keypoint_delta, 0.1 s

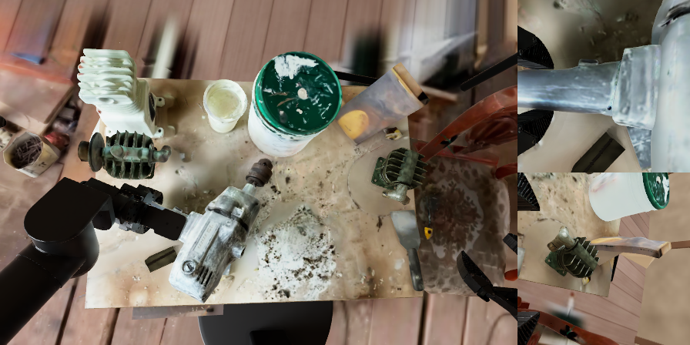R 521 624 -23, -26 59 76, 95 3 30, 105. L -164 825 40, 11 99 -3, -37 1 -93, 48. Camera 859, 11 98 17, 99 -12 0

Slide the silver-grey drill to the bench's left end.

L483498503512500539481500464
